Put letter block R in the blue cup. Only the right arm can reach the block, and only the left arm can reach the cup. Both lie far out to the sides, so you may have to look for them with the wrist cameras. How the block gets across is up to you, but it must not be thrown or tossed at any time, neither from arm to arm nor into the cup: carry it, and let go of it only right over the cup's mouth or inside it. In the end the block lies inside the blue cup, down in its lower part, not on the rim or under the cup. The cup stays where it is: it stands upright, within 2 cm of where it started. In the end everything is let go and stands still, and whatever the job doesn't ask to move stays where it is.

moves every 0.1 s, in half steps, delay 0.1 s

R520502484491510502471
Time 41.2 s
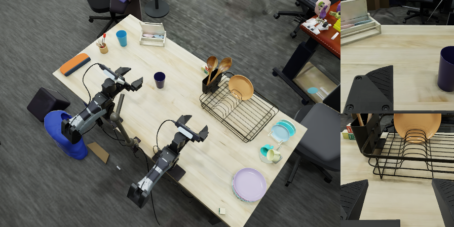C563 R540815401559512580580500440093 L448810479564506577577501436093

R539502465483518504471
R566500438472530507484
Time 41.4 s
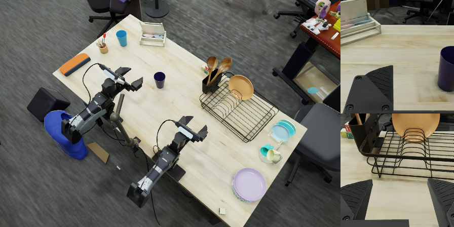C563 R541816400561515577578499438073 L448810479564506577577501436093

R579488422465536508500
R580488411462536510500
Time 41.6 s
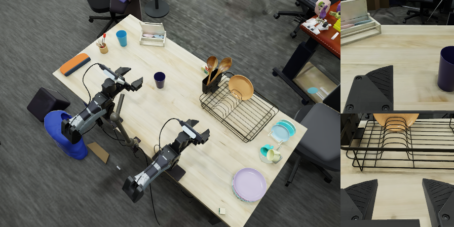C563 R548817393569524568571496429065 L448810479564506577577501436093

R576494409460534515500
R570502399462534520500
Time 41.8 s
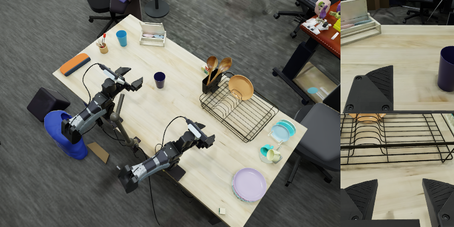C563 R556817385577533555561491421065 L448810479564506577577501436093

R566504394463532525500
R560504384469532528500
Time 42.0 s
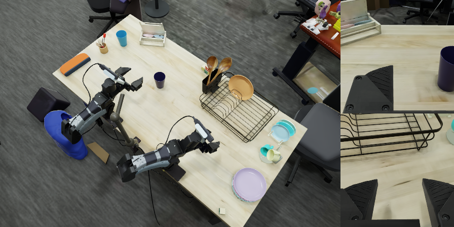C563 R562817375580544541551487415065 L448810479564506577577501436093

R553506379473530530500
R542508375480528532500
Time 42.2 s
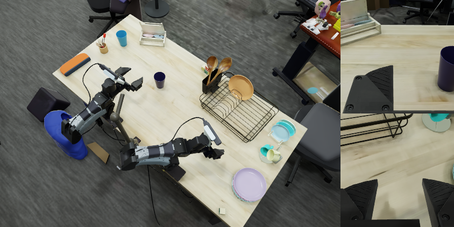C563 R568818364580554527541484410065 L448810479564506577577501436093

R534510374483526532500
R521512374488524533500
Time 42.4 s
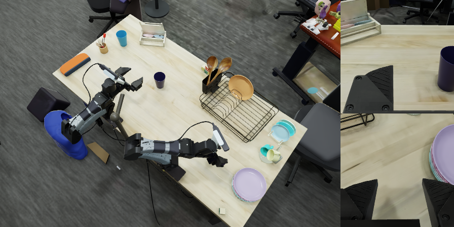C563 R572820352576563514532482407065 L448810479564506577577501436093

R512514373494522533500
R500514371500520531500
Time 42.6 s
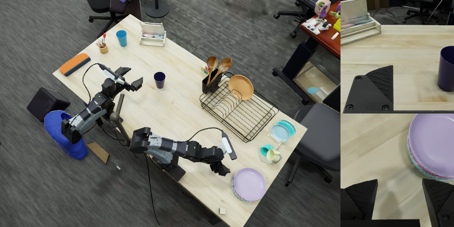C563 R575822340570571504524482404065 L448810479564506577577501436093

R493520371503520532500
R479524377508520529500
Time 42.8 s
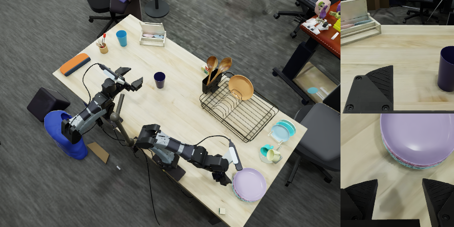C563 R575823327564577497515483403065 L448810479564506577577501436093

R470526382513518528500
R460528385516518526500
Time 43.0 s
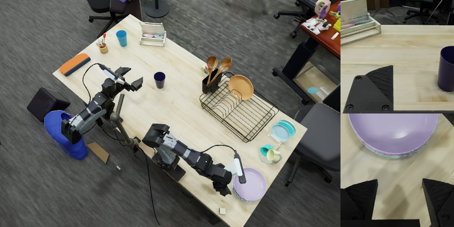C563 R574826315557582493508486401065 L448810479564506577577501436093

R453528386519518523500
R449528407520514518500
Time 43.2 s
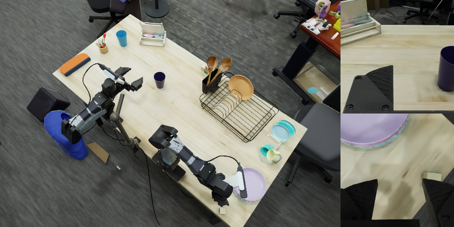C563 R570828303550586490500489401065 L448810479564506577577501436093

R451526424520512515500
R461520452519506510500
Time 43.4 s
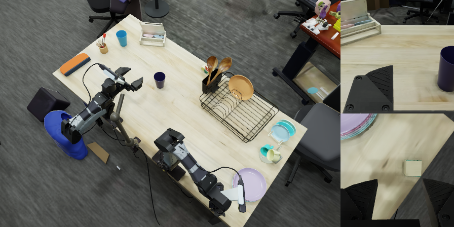C563 R566831292545589490493492401065 L448810479564506577577501436093

R472514469518504506500
R484508487515500503500
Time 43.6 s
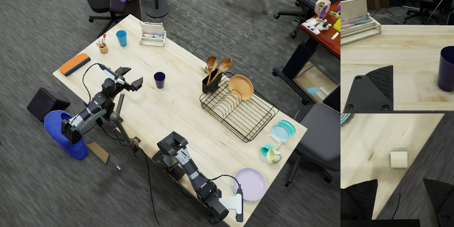C563 R562833287541591491489495401065 L448810479564506577577501436093

R492504499513498500500
R498500510512496498500
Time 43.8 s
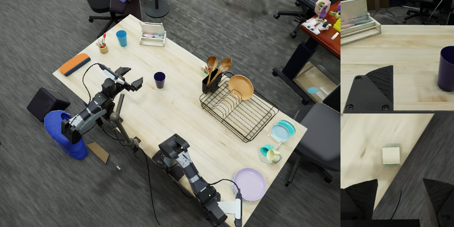C563 R560834284540591492487496401065 L448810479564506577577501436093

R501498514509496498500
R504496515509496498500
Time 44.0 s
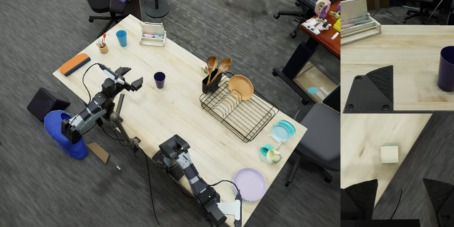C563 R560834284540591492488497401065 L448810479564506577577501436093

R504496515509496498500
R504496515509496498500
R504496515509496498500
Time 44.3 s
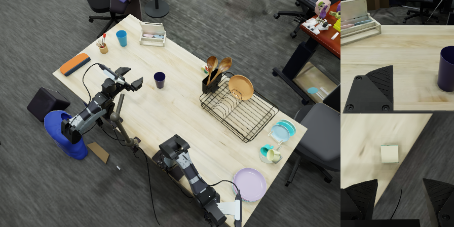C563 R560834284540592493488497401065 L448810479564506577577501436093

R503498513509498498500
R500500510507498499500
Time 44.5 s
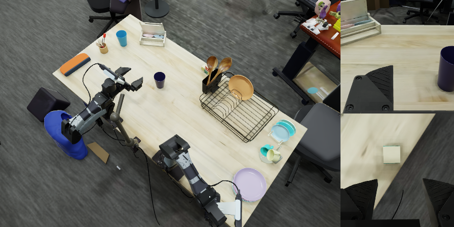C563 R560834284540591494489499401065 L448810479564506577577501436093

R499500506
hold
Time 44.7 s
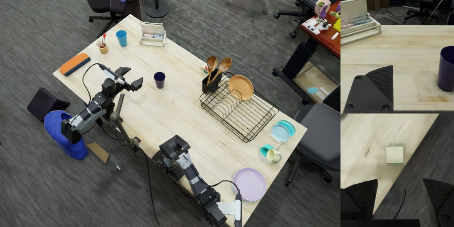C563 R560834285540591496489501401065 L448810479564506577577501436093

hold
hold
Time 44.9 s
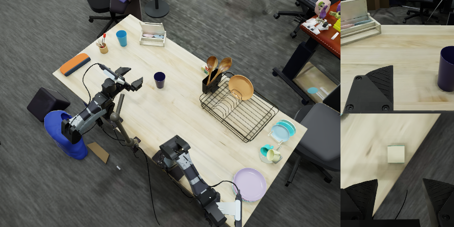C563 R560834286540591497489502401065 L448810479564506577577501436093

hold
R510514500
R519528505
R532550505497502500500
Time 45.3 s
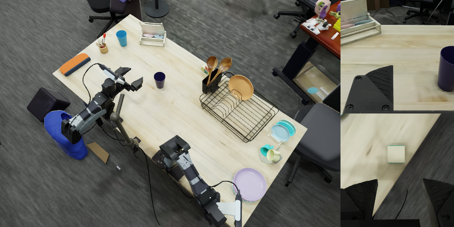C563 R561834285540591497489502401065 L448810479564506577577501436093

R536564506
R526560507
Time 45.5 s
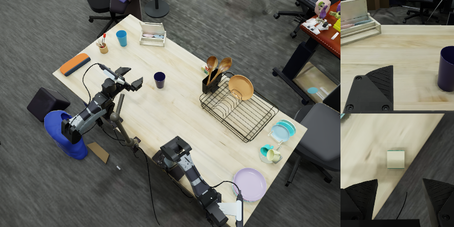C563 R563837286541591498490502400065 L448810479564506577577501436093

R520554499497506503500
R516544492496506501500
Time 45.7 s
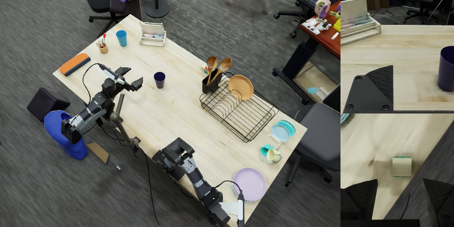C563 R565841287541591499491503400065 L448810479564506577577501436093

R516542492496506501500
R510542497496504501500
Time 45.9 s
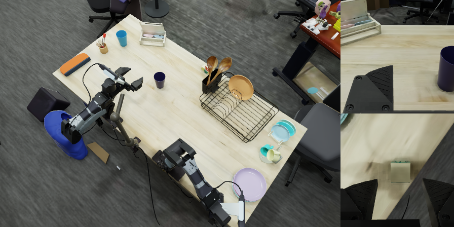C563 R567843286541591498490503401065 L448810479564506577577501436093

R506538498495504504500
R504534499495504504500
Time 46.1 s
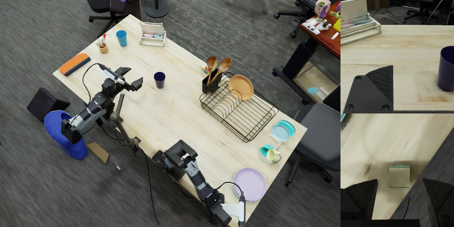C563 R568846286542591498490503401065 L448810479564506577577501436093

R506532498495504504500
R503532500497504503500
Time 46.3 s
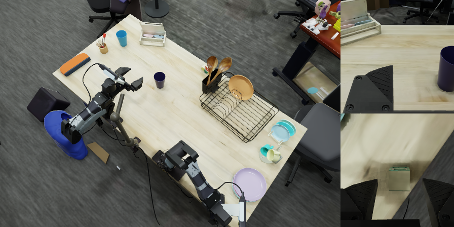C563 R569847286542591498490502401065 L448810479564506577577501436093

R501534502498504504500
R498530501498504504500
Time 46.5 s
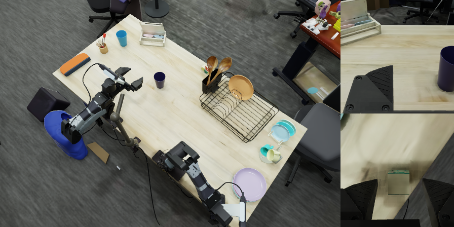C563 R570848286542591498490502401065 L448810479564506577577501436093

R497524503
R495520504
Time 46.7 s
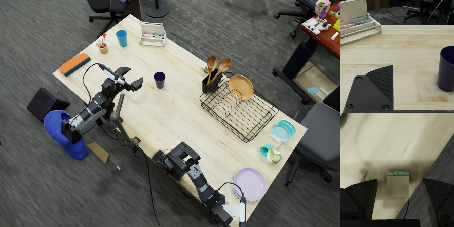C563 R570850286542591498489502401065 L448810479564506577577501436093

R495516504
R494518505497502505500
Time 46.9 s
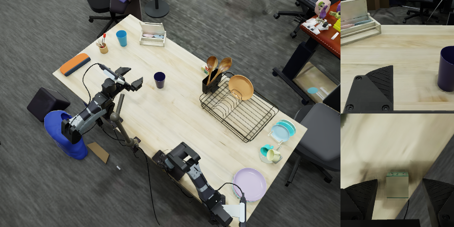C563 R570850285542591497489502401065 L448810479564506577577501436093

R492518506497502505500
R494514505
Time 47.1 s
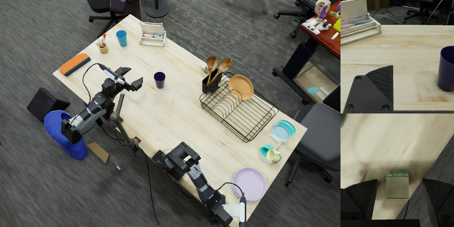C563 R570850286542591497489502401065 L448810479564506577577501436093

R496508501
R497502497
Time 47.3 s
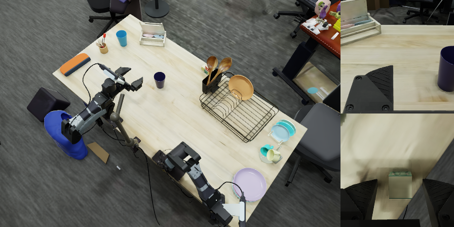C563 R570851286541591496489501401065 L448810479564506577577501436093

R497502500
R497502503
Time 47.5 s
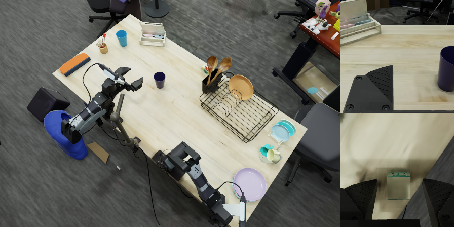C563 R570852286541591495488500401065 L448810479564506577577501436093

R497502503
R497502503
R495502504
R495502504
R495502504
R497502503
R497502503
R495502504501500502460
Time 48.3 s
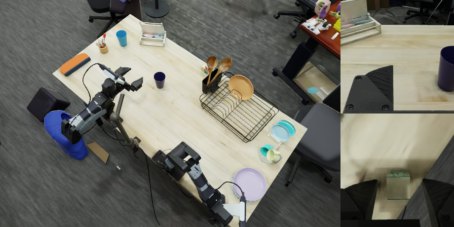C563 R570852286541591495488500401065 L448810479564506577577501436093

R497502503501500502460
R497502505503500500460
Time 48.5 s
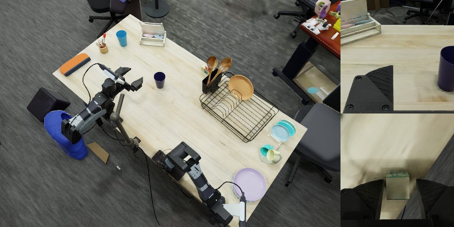C563 R570852285541591495488500401037 L448810479564506577577501436093

R495502504503500500473
R497502505503500500474
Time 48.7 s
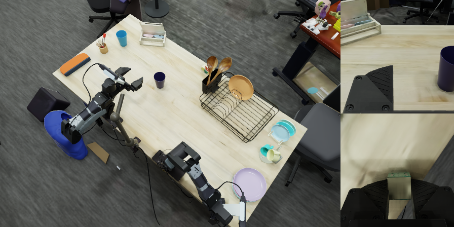C563 R570852286541591495488500401028 L448810479564506577577501436093

R498502504503500500474
R497502505
R495468504
R497436505
R500386503
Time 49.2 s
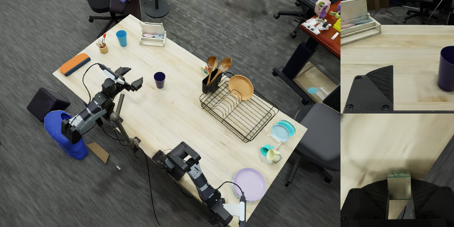C563 R569851287540592496488501401027 L448810479564506577577501436093

R511342491
R522358479490500490490
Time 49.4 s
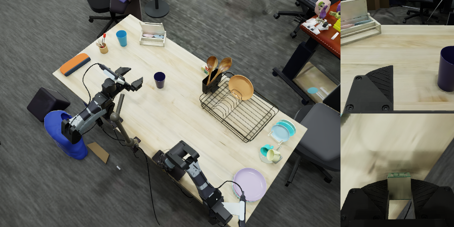C563 R567847289536593500488505401027 L448810479564506577577501436093

R517402483490498490490
R506456495496500495490
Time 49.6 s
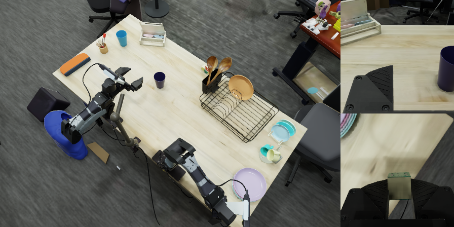C563 R569835287539592497488502401027 L448810479564506577577501436093

R505480496
R513476487495500494490
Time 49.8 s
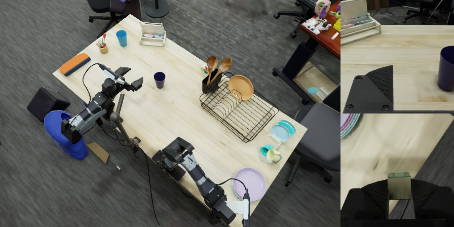C563 R568834288538593499488503401027 L448810479564506577577501436093

R519474482492500491490
R520474481491500492490
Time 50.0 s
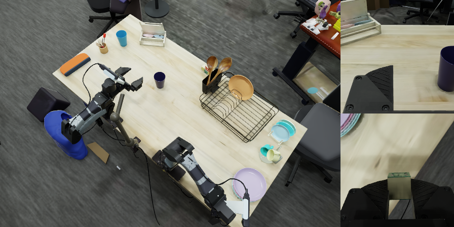C563 R567835289537593499488504401027 L448810479564506577577501436093

R519476482491498492490
R516480484494500492490
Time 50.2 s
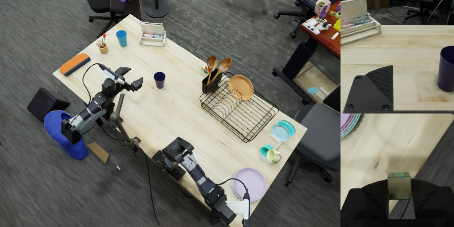C563 R568833288538593498488503401027 L448810479564506577577501436093

R510488490496500495490
R506492495
